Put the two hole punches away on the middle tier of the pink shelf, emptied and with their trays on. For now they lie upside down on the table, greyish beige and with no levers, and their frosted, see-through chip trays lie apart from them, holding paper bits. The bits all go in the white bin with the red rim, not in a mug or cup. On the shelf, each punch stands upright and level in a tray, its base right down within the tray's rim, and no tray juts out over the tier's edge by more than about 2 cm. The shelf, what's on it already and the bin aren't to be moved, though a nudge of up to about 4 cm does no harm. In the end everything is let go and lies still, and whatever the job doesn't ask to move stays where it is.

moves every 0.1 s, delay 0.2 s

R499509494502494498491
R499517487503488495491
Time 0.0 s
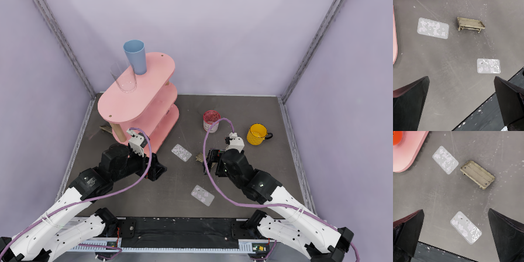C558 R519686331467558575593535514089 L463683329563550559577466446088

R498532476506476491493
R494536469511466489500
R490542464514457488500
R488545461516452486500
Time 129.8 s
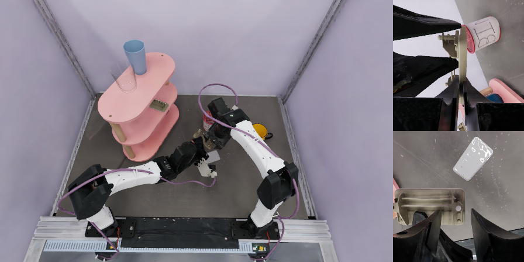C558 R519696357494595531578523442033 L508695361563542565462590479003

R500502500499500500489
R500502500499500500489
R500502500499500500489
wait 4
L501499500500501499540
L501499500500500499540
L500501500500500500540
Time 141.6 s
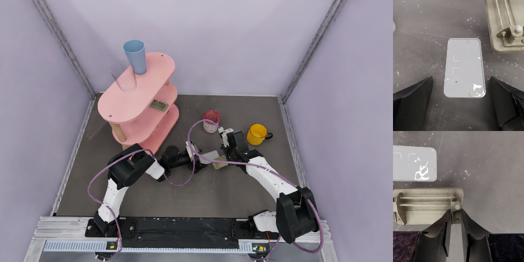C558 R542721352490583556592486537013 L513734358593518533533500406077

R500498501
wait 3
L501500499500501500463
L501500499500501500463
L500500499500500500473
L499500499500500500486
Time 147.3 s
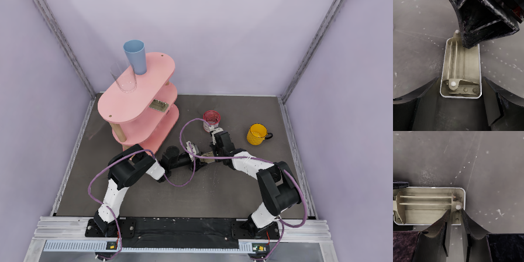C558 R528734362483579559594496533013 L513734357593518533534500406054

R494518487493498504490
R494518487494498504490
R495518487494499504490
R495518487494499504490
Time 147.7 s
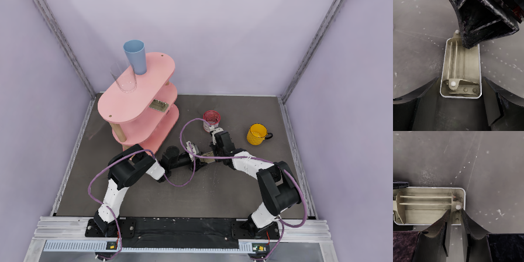C558 R528734362482579558594497533013 L513734357593518533534500406054

R495518487494499504490
R495518487494499504490
R495518487494499504490
R495517488494499503490
R496517487493499503490
R496517487493499503490
R496517487493499503490
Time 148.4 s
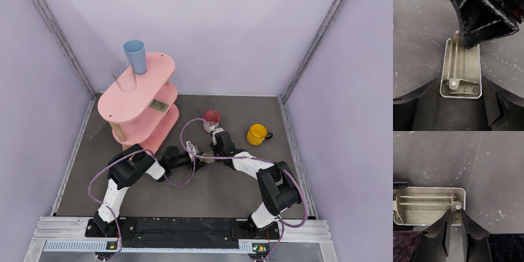C558 R528734362481579559594497533013 L513734357593518533533500406054

R498508493497499501490
R500500500500500499490
R500501499500500500534
R500501499499500500534
R501501499499500499530
R505503498499501497500
R506503497499501497500
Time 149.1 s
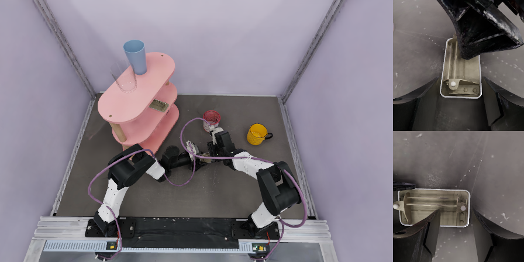C558 R526734363478578559594500534044 L513734358593518533533500406054

R506503498499501497500
R506504497498501497500
R506504496498501496500
R506504496498501496500
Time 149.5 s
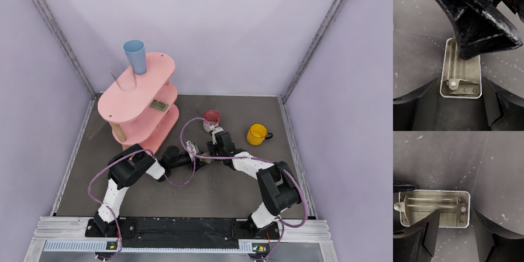C558 R526734363478577560594500534046 L513734358593518533533500406054

R507504496498501496500
R507504496498501496500
R506504496498501496500
R506504496498501496500
R506504496498501497500
R506504496498501497500
R506504496498501497500
R506504496498501496500
R507504496498501496500
R506504496498501497500
R506504496498500497500
R506504496498500497500
R506504496498500497500
R505504496498500497500
R505504496498500497500
R505504496498500497500
R504504496498500497500
R504504495498500497500
R505504495498500497500
R505504496498500497500
R505504496498501497500
R505504496498500497500
R505504496498500497500
R507498493498500497500
R507491489498500497500
R509481484498500497500
R510471481499500497500
R512460476499501497500 L500493499
R513455472498501497500 L500485499
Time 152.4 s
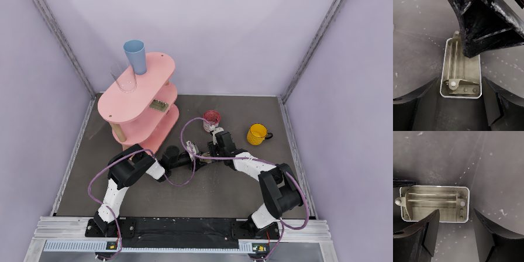C558 R527731361478578559594500534046 L513734358593518533533500406054

R520452469497501496500 L499473499
R525450469497501496500 L499461500
R528459472496501496500 L490447498501492498490
R528470474495501496500 L481435495504484496490
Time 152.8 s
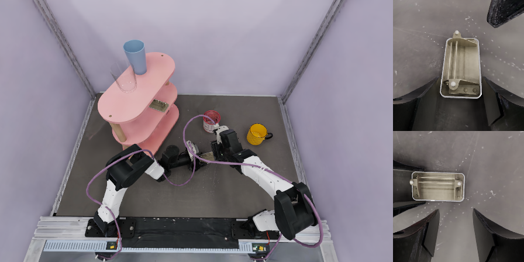C558 R529717355477576561594500535046 L512734357592521532533498406054

R525482479494500495500 L466425490505472495490
R520489481494498495500 L458419488506464495490
R513492486496498496500 L451418488506457495490
R509494491497498496500 L444421491506452495490
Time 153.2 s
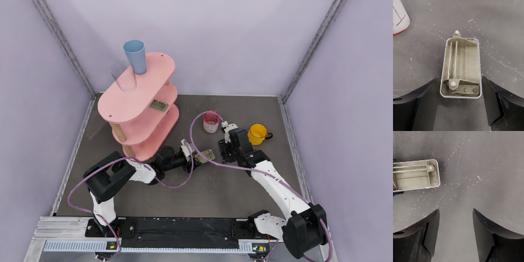C558 R536706350480576561595500532046 L504721351586525544546498411054

R506495494499498497500 L437428493504449496490
R505495496499498497500 L431436492501447497490
R505495497500498498500 L430446493500448499490
R505495498 L432448493500450499490
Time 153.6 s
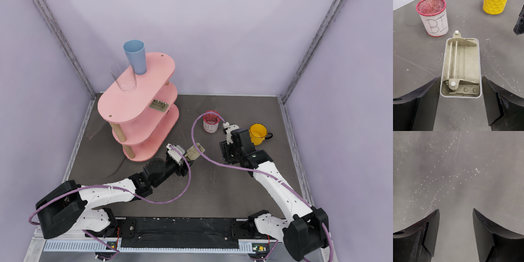C558 R537706348480578559595500532046 L491697343565519574575501434054

R505495498 L442450498501457498490
R505495498 L449454499502463497490
R504495498 L458466505503474497490
R504495498 L466476509503482497490
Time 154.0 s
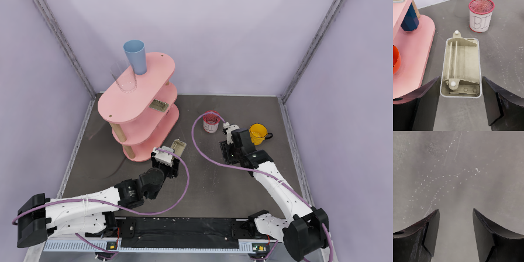C558 R537706348480578559594500533046 L476686339532521592594504467054

R504495498 L477481508503489496490
R505495498 L486481507503492495490
R505495498 L491482506503494494490
R504495499 L494482505504495494490
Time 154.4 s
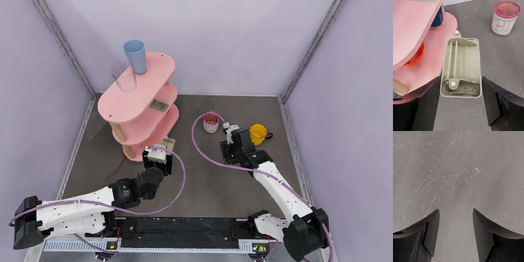C558 R537706347480578559594500533046 L468683340519521596598506480054

R503495499 L495481506504495493490
R503495499 L495480506504495493490
R503496499 L495481506504495493490
R503495500 L496481505504495493490
R503495500 L496481505504495493490
R503495500 L496481505504495493490
R503495500 L496481505504495493490
R503495500 L496481505504495493490
R503496500 L496481505504495493490
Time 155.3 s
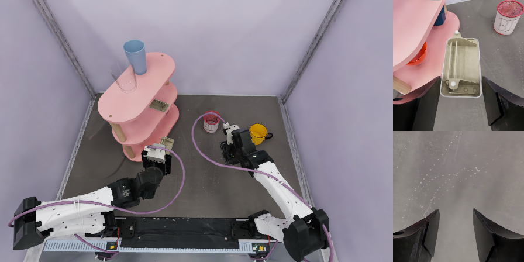C558 R538706347480579558594499534046 L467683340518522596598506480054

R502498499 L497481505504495494490
R502500499 L498482504504496494490
L500485503503498495490
L501488502502499496490
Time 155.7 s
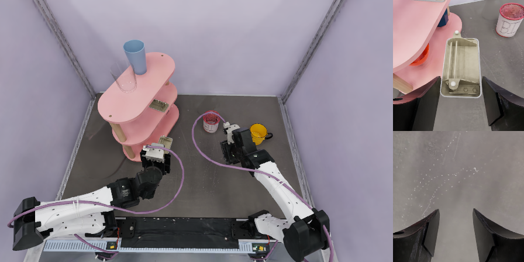C558 R538705347480579559594499534046 L466682341515520597598506483054

L502489502502499496490
L502490502502499496490
L502490502502499496490
L502490502502500496490
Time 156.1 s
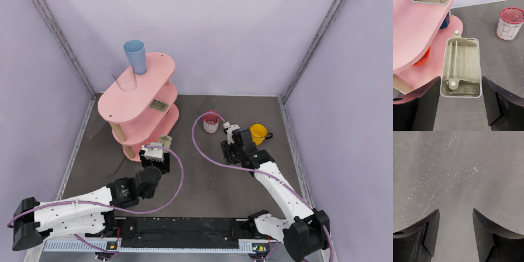C558 R538705347480579559594498534046 L465681341515519597599504484054

L502491502501500497490
L502491502501500497490
L503492502501500497490
L503492501501500497490
L503492501501500497490
L503492501
L503492501
L503492501
L503493501
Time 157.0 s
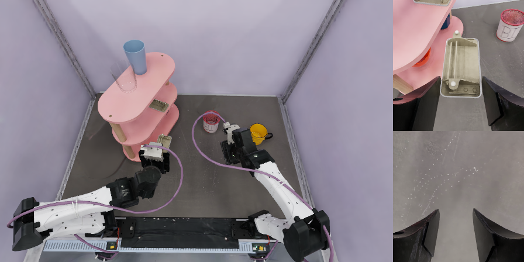C558 R538705347480579559594498534046 L465680341514519597599503485054

L502496501
L501499501
hold
hold
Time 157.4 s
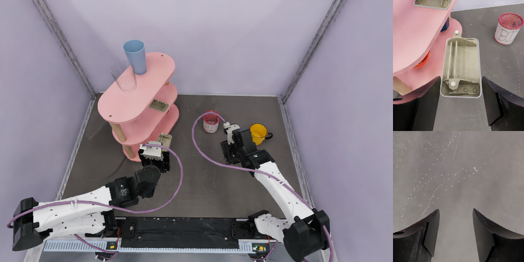C558 R538705347480579559594498534046 L466678341514518597599502485054

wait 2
L490499510500496500490
L479500520500491500490
L468501526500487500490
L465503527500486501490
L472504521500490501490
L472507520500490501490
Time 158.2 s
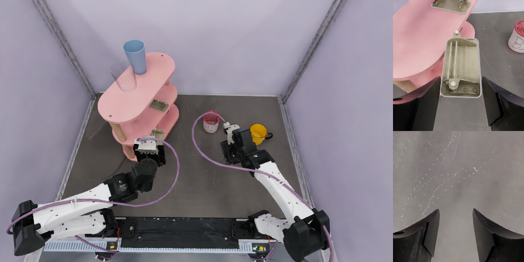C558 R538705347480579559594498534046 L458678348503517598600501497054

L474510518499492502490
L476513516498493503490
L481518514497495504490
L488521511496498504490
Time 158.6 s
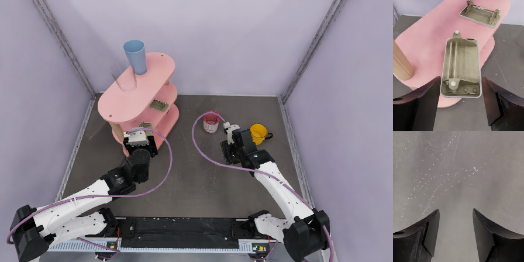C558 R538705347480579559594498534046 L447676355488515598599498513054

L491523509496499504490
L495523506496501504490
L497524505496502504490
L499524504496503504490
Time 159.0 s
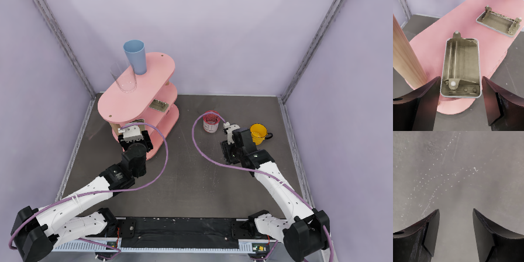C558 R538705347480579559594498534046 L441677359480515597598497521054

L500525504496503504490
L501524502496503505490
L502523502496504505490
L503522501496504504490
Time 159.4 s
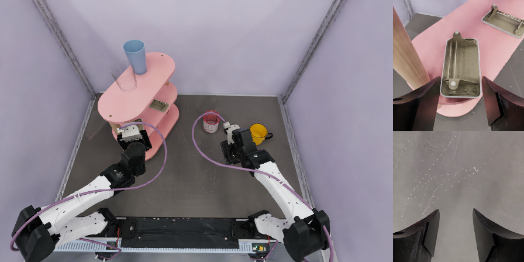C558 R538705347480579559594498534046 L439680360478515596597497523054

L503521500496504504490
L504521500496504504490
L504520499496504504490
L504519499496504504490
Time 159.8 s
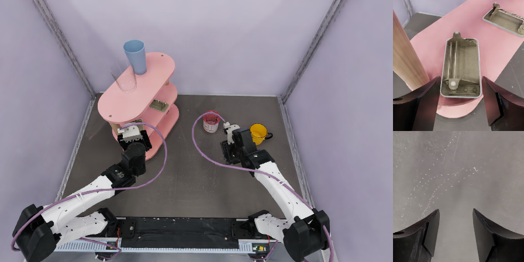C558 R538705347480579559594498534046 L438681361478515596597497523054

L503518499496504504490
L503518499495504504490
L503518499495504505490
L503518498495504505490
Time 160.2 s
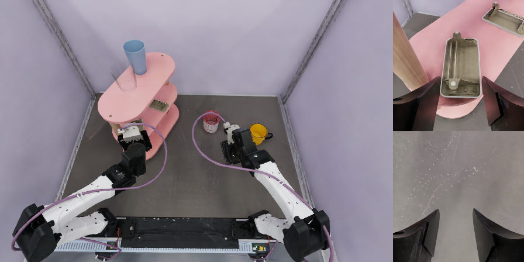C558 R538705347480579559594498534046 L439681361478514596597496523054

L503518498495504505490
L503518498495504505490
L503518498495504505490
L503518498495504505490
L503518498495504505490
L503517498496503504490
L502512499497502503490
L502506500
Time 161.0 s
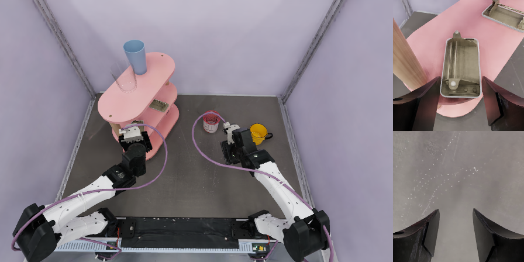C558 R538705347480579559594498534046 L439684361479516597598499521054

L501502500
L501502500
L501502500
L501502500
L501502500
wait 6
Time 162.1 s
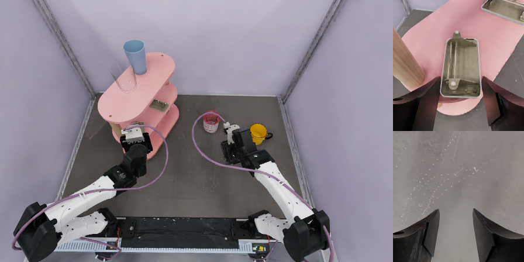C558 R538705347480579559594498534046 L439685361480517597598501520054

L500501499499500500517
L500502499499500500517
L500501499499500500515
hold
hold
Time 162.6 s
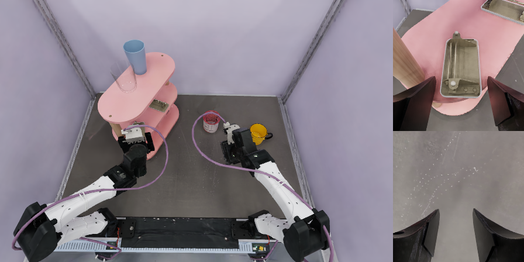C558 R538705347480579559594498534046 L439685361480517597598501520069

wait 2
L500499497
L501496495499501500500
L502493489499503501500
L503489483499505501500
L506486473500509501500
L509485465500512500500
L509489461499514501500
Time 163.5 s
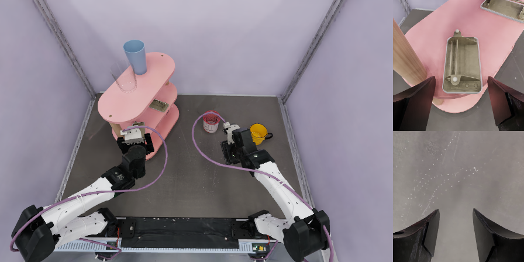C558 R538705347480579559594498534046 L439684358482517597598501518070

L507497463498513503500
L505505468497511505500
L503509478496508506500
L502509482496507505500
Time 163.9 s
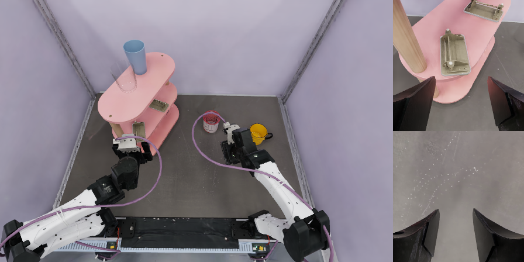C558 R538705347480579559594498534046 L443677348497514599600496504070

L500507484497506505500
L502506484498506504500
L502505485498506503500
L502505487498505503500
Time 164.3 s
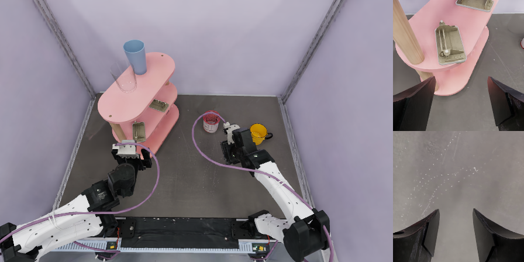C558 R538705347480579559594498534046 L444678342504516599600499496070

L500506490498503503500
L500505490499504503500
L500504490499504502500
L500504490499504502500
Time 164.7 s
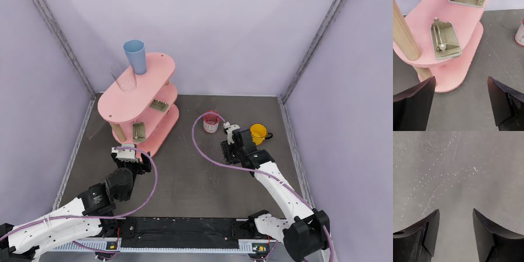C558 R538705347480579559594498534046 L445678339509516598600499491070

L501504492499503502500
L500505495499502503500
L500505497499501503500
L499506498499500503500
